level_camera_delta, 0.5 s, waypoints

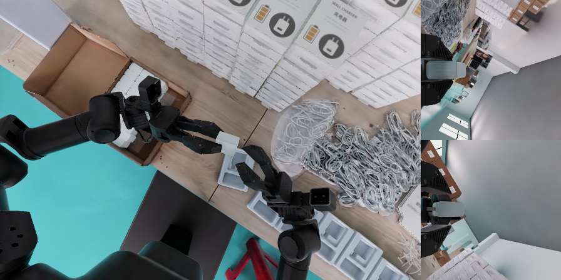R 87 456 4, -68 -43 59, 36 50 79, 50. L 22 446 40, 93 -15 -34, -37 -50 -78, 28. Camera 707, 0 99 10, 100 0 0

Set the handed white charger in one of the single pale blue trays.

R475485519500500500499 L500498500500500499472
